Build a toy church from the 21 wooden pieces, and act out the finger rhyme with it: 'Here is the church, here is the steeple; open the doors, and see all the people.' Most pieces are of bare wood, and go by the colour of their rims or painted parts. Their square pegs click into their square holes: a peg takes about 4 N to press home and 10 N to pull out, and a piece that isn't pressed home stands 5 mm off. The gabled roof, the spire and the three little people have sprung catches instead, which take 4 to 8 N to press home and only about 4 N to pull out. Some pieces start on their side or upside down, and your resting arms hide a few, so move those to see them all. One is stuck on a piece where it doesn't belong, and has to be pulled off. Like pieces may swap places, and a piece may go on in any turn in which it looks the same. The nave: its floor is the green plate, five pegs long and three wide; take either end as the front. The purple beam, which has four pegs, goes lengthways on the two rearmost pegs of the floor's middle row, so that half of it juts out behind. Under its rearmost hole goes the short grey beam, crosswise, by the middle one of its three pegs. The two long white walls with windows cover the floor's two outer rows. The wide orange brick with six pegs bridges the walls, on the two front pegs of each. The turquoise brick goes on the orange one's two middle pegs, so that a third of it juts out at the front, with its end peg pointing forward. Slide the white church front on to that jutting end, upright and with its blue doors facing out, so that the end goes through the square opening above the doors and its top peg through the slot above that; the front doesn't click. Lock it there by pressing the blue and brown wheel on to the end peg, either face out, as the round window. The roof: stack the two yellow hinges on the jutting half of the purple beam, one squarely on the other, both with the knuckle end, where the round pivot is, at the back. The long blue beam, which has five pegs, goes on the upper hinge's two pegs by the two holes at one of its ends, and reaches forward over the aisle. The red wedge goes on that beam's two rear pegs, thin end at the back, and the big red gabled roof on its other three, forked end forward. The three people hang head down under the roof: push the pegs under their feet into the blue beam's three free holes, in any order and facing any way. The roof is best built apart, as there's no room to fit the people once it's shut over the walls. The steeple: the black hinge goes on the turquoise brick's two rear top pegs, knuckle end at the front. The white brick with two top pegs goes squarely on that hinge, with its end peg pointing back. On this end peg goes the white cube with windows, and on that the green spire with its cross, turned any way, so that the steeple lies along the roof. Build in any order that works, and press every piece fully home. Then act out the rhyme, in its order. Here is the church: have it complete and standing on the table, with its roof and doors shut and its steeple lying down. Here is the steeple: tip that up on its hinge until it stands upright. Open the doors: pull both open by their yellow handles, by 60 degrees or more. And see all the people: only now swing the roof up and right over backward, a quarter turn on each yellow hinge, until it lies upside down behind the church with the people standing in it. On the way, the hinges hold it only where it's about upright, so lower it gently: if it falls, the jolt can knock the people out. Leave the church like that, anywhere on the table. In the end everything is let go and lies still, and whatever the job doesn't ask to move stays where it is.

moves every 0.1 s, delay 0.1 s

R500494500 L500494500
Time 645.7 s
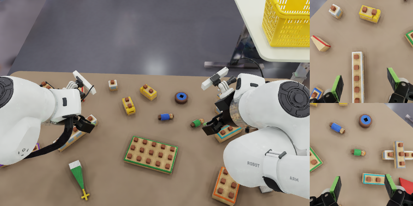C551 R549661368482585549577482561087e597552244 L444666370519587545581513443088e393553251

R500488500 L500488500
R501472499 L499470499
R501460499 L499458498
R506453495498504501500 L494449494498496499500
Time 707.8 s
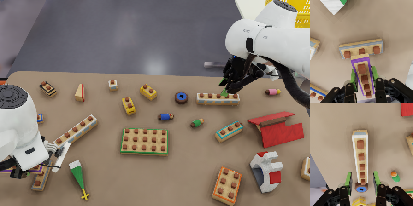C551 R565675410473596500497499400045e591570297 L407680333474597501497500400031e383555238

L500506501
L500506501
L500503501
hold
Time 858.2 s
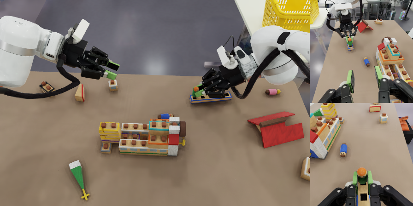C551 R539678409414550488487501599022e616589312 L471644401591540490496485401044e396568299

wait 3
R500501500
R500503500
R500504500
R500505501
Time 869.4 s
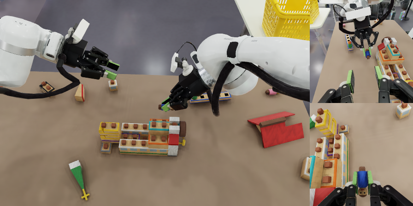C551 R510674389430571490509523597022e597571299 L471644401591540490496485401044e396568299

R500483499487513498490
R501483500487513498490
R500483500487513497490
R501483500486513497490
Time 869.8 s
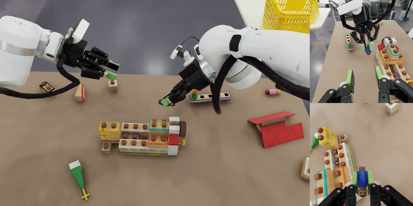C551 R510667389430571490528540587022e596568296 L471644401591540490496485401044e396568299

R505488502486513497490
R509492505487513498490
R513497508487513498490
R514499508487513498490
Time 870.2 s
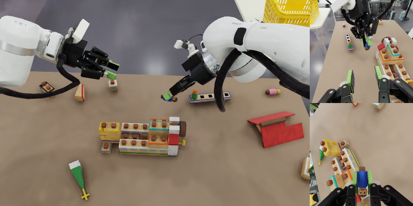C551 R512662390430571490545555570022e596567294 L471644401591540490496485401044e396568299

R516499509486513497490
R515500510486513497490
R515500510487513497490
R515501510487513497490
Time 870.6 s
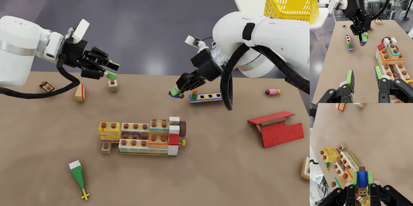C551 R519662394430571490559565547022e597568295 L471644401591540490496485401044e396568299

R516501509487513497490
R516501510487513498490
R516501510487513498490
R515500510486513497490
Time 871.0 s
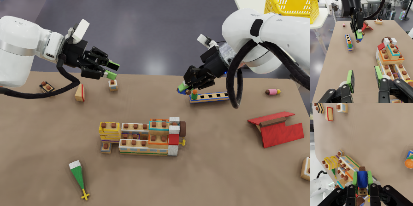C551 R525662398430571491567570525022e598569296 L471644401591540490496485401044e396568299

R515499511486513497490
R516500510487512497490
R516502509487513498490
R516501509487513497490
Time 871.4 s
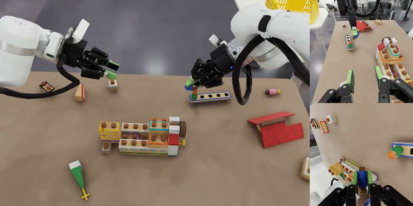C551 R533662402430571490571570493022e599570298 L471644401591540490496485401044e396568299

R515500510487513498490
R515500510486513498490
R516501510486513497490
R516500511487512497490
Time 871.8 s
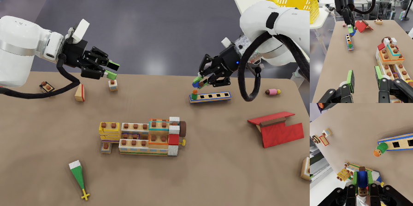C551 R538662405430570491569565469022e601572300 L471644401591540490496485401044e396568299

R516500510487512497490
R515501509486513497490
R513504508486513497490
R509503506487513497490
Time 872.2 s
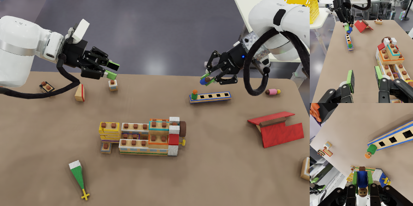C551 R546662410430571490561553441022e602574303 L471644401591540490496485401044e396568299

R504507503487513497490
R501508501487513498490
R499509501487513498490
R500510501487514498490
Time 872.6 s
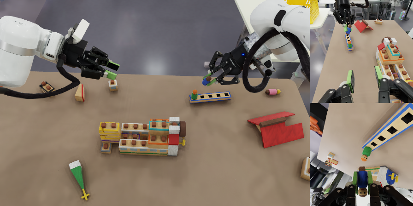C551 R548665411430571490549537421022e602576304 L471644401591540490496485401044e396568299

R500509500487514497490
R499509500487513497490
R499509500487513497490
R500510501487513498490
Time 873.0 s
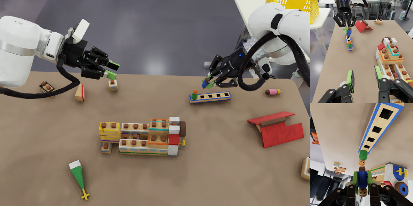C551 R548668410430571490533519407022e601577305 L471644401591540490496485401044e396568299

R500511501488513498490
R500513501489512498490
R499513500493507499490
R499511500497503499490
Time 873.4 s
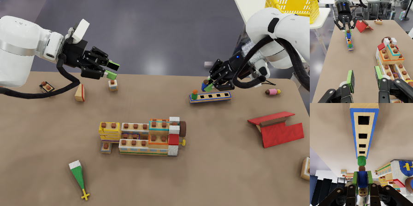C551 R548673411430571490516503401022e600578306 L471644401591540490496485401044e396568299

R501509501498502499490
R500507501
R500507500
R500507501
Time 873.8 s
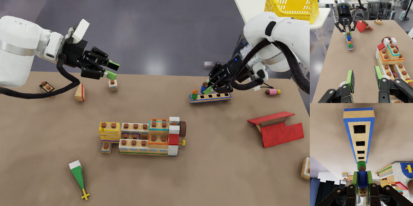C551 R548676410430571490514500401022e600579307 L471644401591540490496485401044e396568299

R500507501
R500506500
R500504500
hold
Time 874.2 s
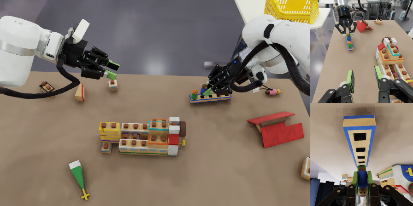C551 R548678411430571490514500401022e600580308 L471644401591540490496485401044e396568299

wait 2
R501501501500501500490
R503503501
R502504501
R501504500
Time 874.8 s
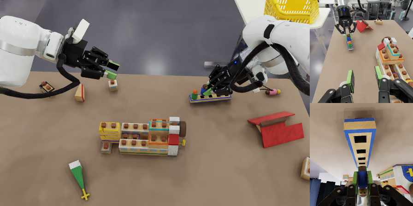C551 R549679411430571491513500401022e600580308 L471644401591540490496485401044e396568299

R499503500
R500502500
R500503500
R500504501
R500506501
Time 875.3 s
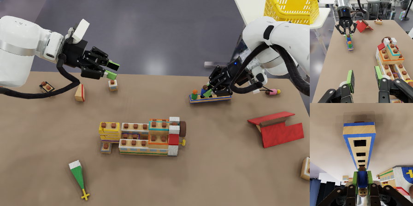C551 R549680411430571491513500401022e600580309 L471644401591540490496485401044e396568299

R499507501
R499505500
R500505500
R500505500
R500504500
R500504500
R500505500
R500504500
R500504500
R500504500
R500504500
R500504500
R500504500
R500504500
R500501500
R500498500
R500496500
R500494500
R500495500
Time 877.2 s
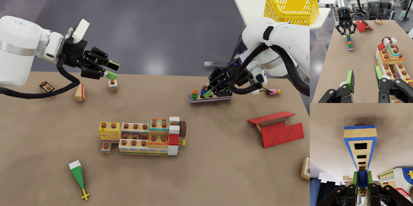C551 R549681411430571491513500401022e600581309 L471644401591540490496485401044e396568299

R500497499
hold
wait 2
R500500499
R500501499
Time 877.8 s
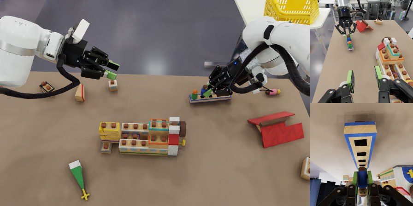C551 R549680411430571491513500401022e600580309 L471644401591540490496485401044e396568299

hold
R500503500
R500504500
R500506501
R500506501
R500504501
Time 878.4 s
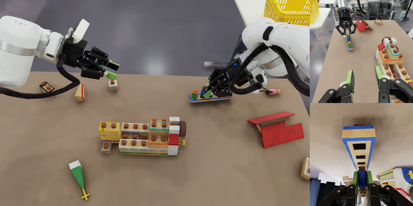C551 R549681411430571490513499401022e600581309 L471644401591540490496485401044e396568299

R500504501
R500504501
R500504501
R500504501
R500504501
R500504501
R500504501
R500504501
R500504501
R500504501
R500504501
R500504501
R500501500
R500498500
R500496501
R500494501
R500494501
R500496499
hold
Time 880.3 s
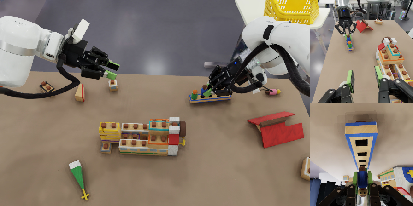C551 R549680411430571491513500401022e600580309 L471644401591540490496485401044e396568299

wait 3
R500499499
R499501499
R499502499
hold
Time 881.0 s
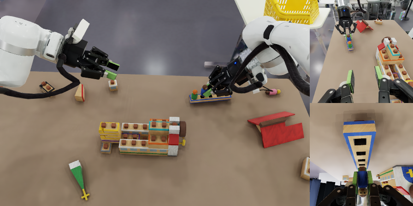C551 R548680411430571490513499401022e600580309 L471644401591540490496485401044e396568299

R500503501
R500504501
R500506501
R500506501
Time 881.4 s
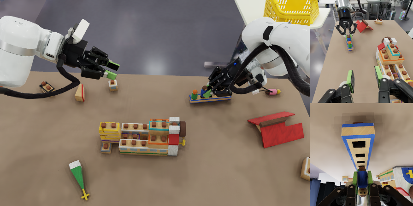C551 R548681410430571490513499401022e600580309 L471644401591540490496485401044e396568299

R499504501
R499504501
R499504501
R499504501
R499504501
R499504501
R499504501
R499504501
R500504501
R500504501
R500504501
R500504501
R500504501
R500501501
R500498500
R500496501
R501494502
R501494501
R501496500
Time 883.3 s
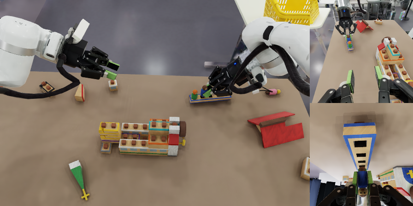C551 R548680411430571491513500401022e600580309 L471644401591540490496485401044e396568299

hold
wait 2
R500495500500501500490
R500491500
R500487500500505498490
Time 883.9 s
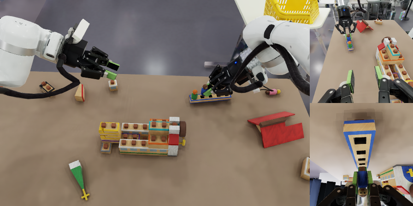C551 R549678411430571491512500401022e600579308 L471644401591540490496485401044e396568299

R500486500500509497490
R499491499500514497490
R498496498500517497490
R499500499501519497490
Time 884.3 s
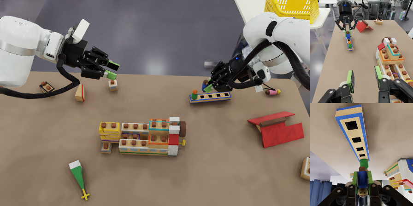C551 R549674411432574501497498400022e598574302 L471644401591540490496485401044e396568299

R499499499501519498490
R499498498501519499490
R500499499501519500490
R499498499502520501490
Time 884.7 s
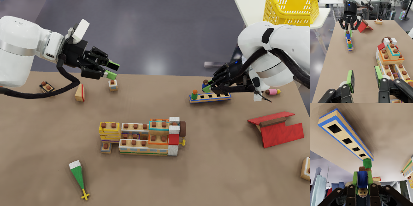C551 R549673411437575519470499405022e596567294 L471644401591540490496485401044e396568299

R498498499502520502490
R500501498502518503490
R500503499502516503490
R500506500502510502490
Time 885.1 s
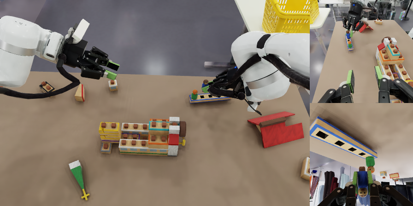C551 R549673411442573537446500416022e593564289 L471644401591540490496485401044e396568299

R499508500502505501490
R499507501
R501508502501502501490
R500507502
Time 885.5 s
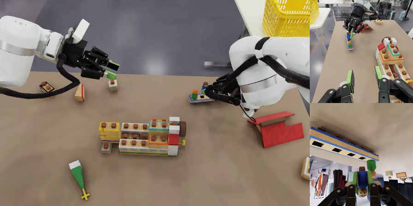C551 R549676410444571542440500420022e593564289 L471644401591540490496485401044e396568299

R500507502
R500506502
R500503502
hold
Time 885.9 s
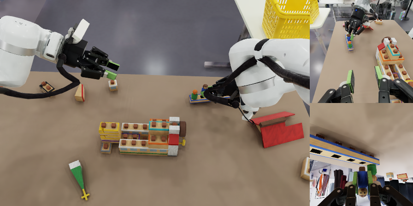C551 R549678410444571543439500421022e593565291 L471644401591540490496485401044e396568299

hold
hold
hold
hold
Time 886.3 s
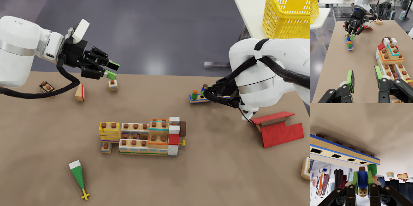C551 R549678410444571543439500421022e593565291 L471644401591540490496485401044e396568299

R499501499
R499502497
R499504497
R501505498
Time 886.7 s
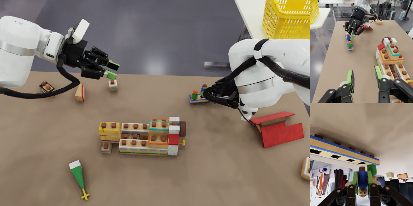C551 R548679410444571543439500421022e593565291 L471644401591540490496485401044e396568299

R501505500
R500504500
R499505501
R500505500
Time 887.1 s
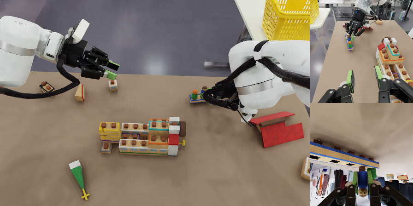C551 R549681410444571543439500421022e593566292 L471644401591540490496485401044e396568299

R500504500
R501504499
R501504499
R501504499
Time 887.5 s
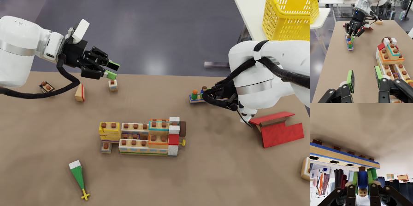C551 R548681410444571543439500421022e593566292 L471644401591540490496485401044e396568299

R501504499
R501504499
R501504499
R501504499
R501504499
R501504499
R501504499
R501504499
R501504499
R500501500
R500498500
R500496499
R501494499
R500494499
R500497498
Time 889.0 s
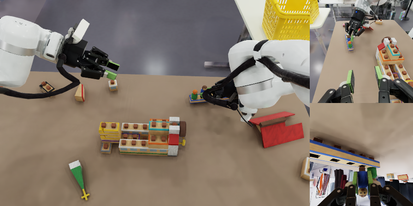C551 R548680410444571543439500421022e593566292 L471644401591540490496485401044e396568299

R500499498
hold
R500498499
R500498499
hold
